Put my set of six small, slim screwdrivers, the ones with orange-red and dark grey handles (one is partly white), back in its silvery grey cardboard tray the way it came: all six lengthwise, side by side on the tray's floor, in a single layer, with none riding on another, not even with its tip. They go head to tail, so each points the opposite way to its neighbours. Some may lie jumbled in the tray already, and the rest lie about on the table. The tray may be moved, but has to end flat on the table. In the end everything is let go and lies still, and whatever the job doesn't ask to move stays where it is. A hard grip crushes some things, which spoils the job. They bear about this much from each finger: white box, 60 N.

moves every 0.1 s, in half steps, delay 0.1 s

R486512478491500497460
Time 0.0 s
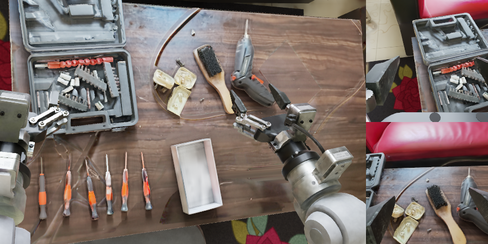C569 R598671284482561578598504520089e638614136 L497673280511560579599499487088e482619131

R471526454483500497460
R457528442484500498460
R456530440486500498461e500492488
R456532440486500498472e507492491
R469522458490498498484
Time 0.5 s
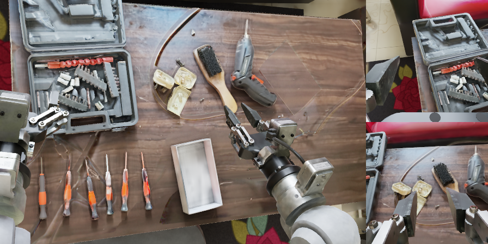C569 R591677273485570570598503518032e636613134 L497673280511560579599499487088e482619131

R469520458490500500495
R466526451488500498500
R456532440486500498500e505494495
R470520460492500499500e519494507
R467520459490498498500
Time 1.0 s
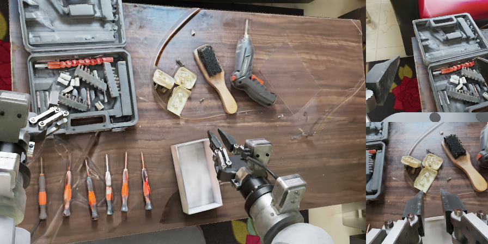C569 R584684261487577562598503517022e635613132 L497673280511560579599499487088e482619131

R468526450485500496500
R465520459488500500500e501504508
R472518464486500498500e520508527
R474518464481498495500
R468518462479498495500
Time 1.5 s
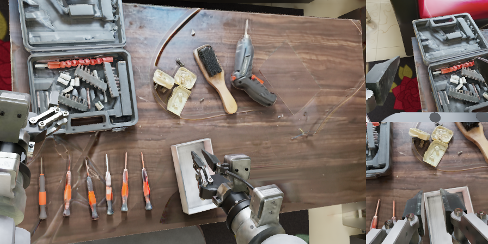C569 R577690250490585552599503516022e637613135 L497673280511560579599499487088e482619131

R470518466483496495500
R469518466483496495500
R470522460479498495500e519516572
R470520466481498495500e511518569
R473520468483498495500
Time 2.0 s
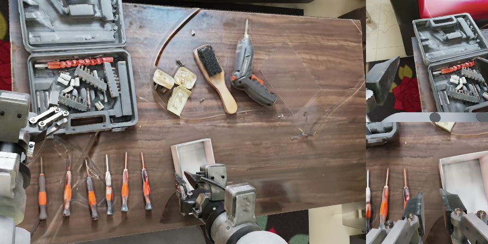C569 R570696239493594534599502515022e645618152 L497673280511560579599499487088e482619131

R472520464481500497500
R470520462479500497500e485518545
R481512481490500498500e499510547
R484510490493500497500
R487512480490498498500
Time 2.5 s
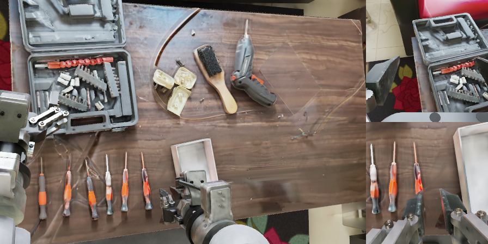C569 R565701231496598520599501514022e643621163 L497673280511560579599499487088e482619131

R482512478488500498500e495508535
R488508486491500497500e507504547
R493506497491498497500
R496506490488500498500
R495504495488502498500e497504545
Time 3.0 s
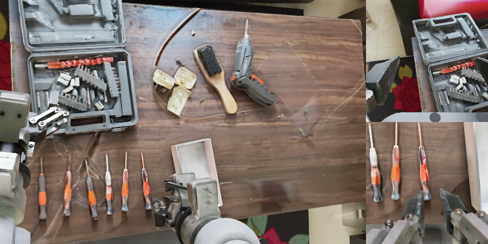C569 R562704226498600510599500514022e641623170 L497673280511560579599499487088e482619131

R491504495488502498500e501502559
R498506500487498496500
R497506496487500496500
R496502501493500497500e497500533
R497500505e506496527
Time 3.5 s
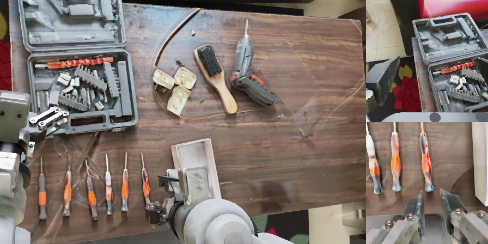C569 R560705223500600498599500513022e639624178 L497673280511560579599499487088e482619131

R503500506
hold
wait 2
R502518498
R501536496
R505552495e515490532 L513512478492498501460e479492495
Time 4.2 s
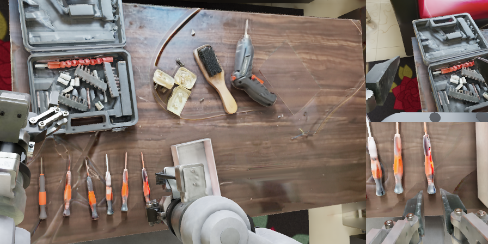C569 R560707224500600498599500514022e640624182 L497673280511560579599499487088e482618130

R503560493e517488544 L525526454482494503460e480488489
R509544503 L539532439482496501460
R506526501 L543528441486498500461
R500518502e512490537 L539532437486498500473e494484477
R500512502e513486547 L526518462490498500484e474488492
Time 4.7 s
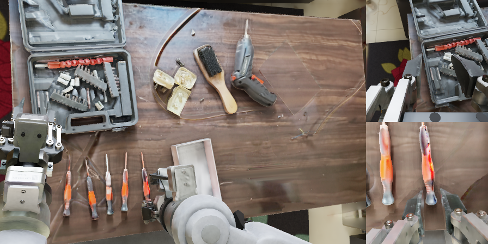C569 R560717223501600497599500514022e641623187 L502679270507569573600500491037e481616127

R505504507 L526520460490500502495
R503502504 L531524453488498502500
R498504500e509488531 L539534437486496498500
Re510486539 L526520460492498499500e477490495
R503500506502498500486 L524520460488496500500e470496505
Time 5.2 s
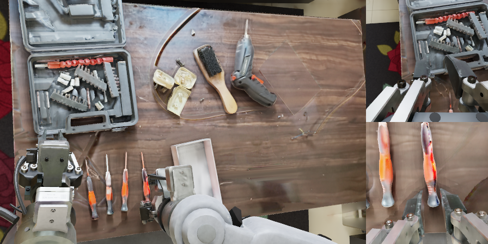C569 R560719223500600497599500513022e643620194 L510686257504576564600499495021e481614123

R502500502502498500486 L529522455482496501500
R502500500500500500490 L539524451480496499500
Re506488527 L530522457480494499500e417508555
R498470502e513482534 L526520462480498501500e413510568
R501440506 L529516465482498501500
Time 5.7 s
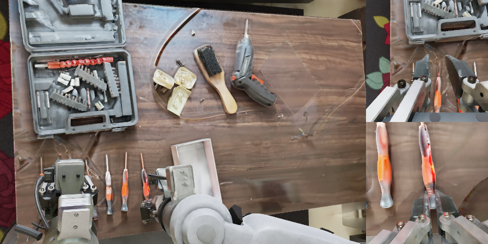C569 R561718223501600497599500513010e645618199 L515693245501587550600499501021e471614129

R508428501 L529516465482496501500
R522430499500498502500 L523520466482496501500e478514544
R524448500e537468527 L515514479488498500500e479508536
R531470501e539462528 L517514477488498500500
R544486499 L521518464482496499500
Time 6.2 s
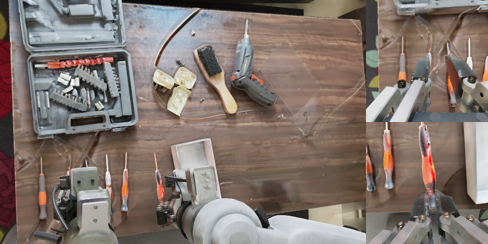C569 R564704223501600497599500514010e650613203 L520696237499593538600499504021e464617139

R554494496500498500500 L528522457479494497500e505516530
R549496492 L521520466482494499500
R536498495e528468514 L515514479488498500500
R527500494500498498500e523470519 L513512482490498500500e492508528
R528498498 L511512478488496500500e485506535
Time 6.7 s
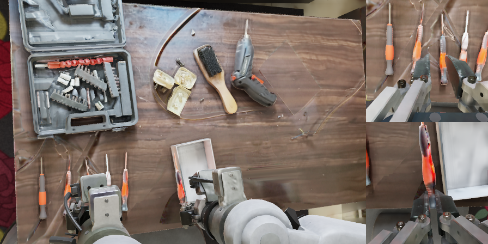C569 R575702223500600498599500516010e661605204 L526701227499598522600499510021e467620143

R528498496 L509512482490498500500
R522500497 L508508489494498499500
R516500496498498500500 L508508487490496500500e489506534
R516500496e514478514 L508506487484496498500e485508547
R514498496e513478516 L500504498488498500500
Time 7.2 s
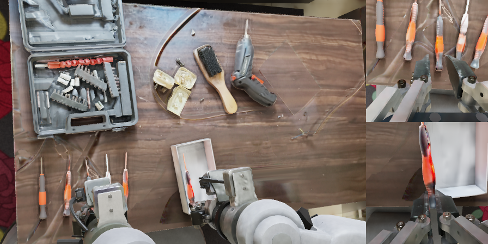C569 R580702222501600498598500518010e665601204 L529703222500599511599498513021e464621150

R514498498 L502506498488496500500
R514500496500498500500 L506508489486494498500e490506540
R514500496 L504506497488496498500e477500550
R507500495 L494504503
R501500496
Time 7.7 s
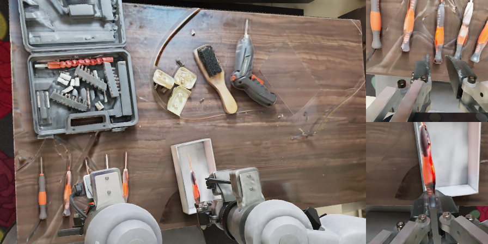C569 R583702222501600498598499519010e667598206 L530705221501600500599499516021e463623159

Re502492510
Re502492510
hold
hold
hold
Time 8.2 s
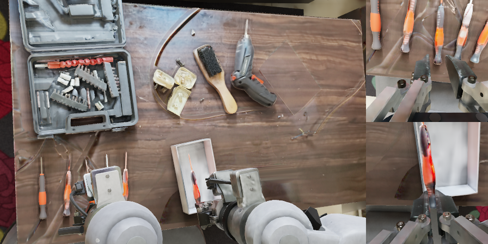C569 R583702222501600498598499519010e667597207 L530705221501600499599499516021e462623160

hold
hold
hold
hold
R502504502497500509500 L507514491
R502510502497500519500 L515528481
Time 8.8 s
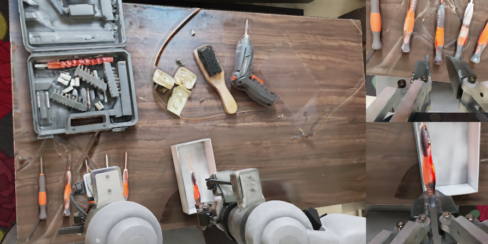C569 R583702222499600497598501519010e668596206 L530705221501600499599499516021e462623160

R513518508496502525500 L517548477e485496523
R517522507493502531500 L513562478e479496536
R522540509494502527500 L497552492
R520556509495504523500 L498536498
R510558500496502511500 L498520502e486496526
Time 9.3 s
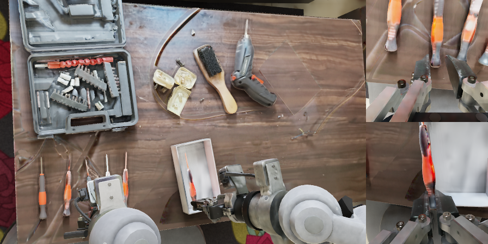C569 R581707223472596493594528518010e676587202 L532716217501600499599499516021e460622164

R514554498 L500512502e481494533
R497538494 L496504503502502502486
R495528495 L500500500502502500486
R499516496500500500504e494502513 L502500500500502500490
R498508498e496496515 Le486494524
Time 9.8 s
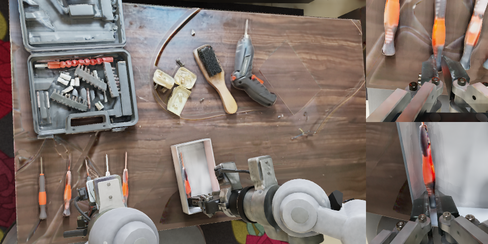C569 R583717223470595492594531517010e675590202 L532719217501600499599499516010e458622168

R502494502 L500470502e478490526
R505484503 L497440505
R508466501 L517422507503510495500
R510456502 L529418516505518493500
R517444507 L540440524505530491500e484488565
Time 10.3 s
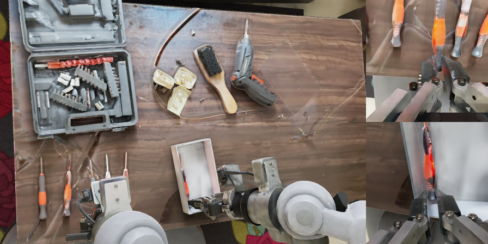C569 R584713222470595491594531517013e676587202 L533708217501600500599499511010e455620172

R524436510502502498500 L555464530504538489500e489488587
R541452514503504491500 L554480536507540491500
R547468513504506489500 L557486532505540491500
R552484512502508488500 L559490529503538491500e509488588
R552490512502508488500 L557490532502538490500e507480598
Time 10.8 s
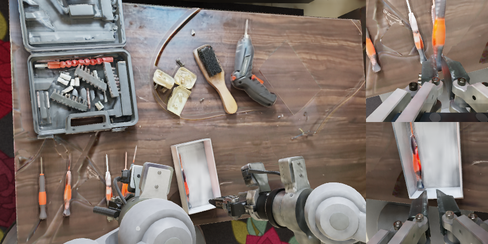C569 R593702224476597493596525514013e682578200 L547699224511599502597490478010e455618189

R553492516504508489500 L550490537503540491500
R553492514502508490500 L552490533501540492500
R554492512500508488500 L547490527501538492500e506428647
R553492514502508488500 L531494530501540494500e507408649
R553492516502508488500 L509500521510568496500
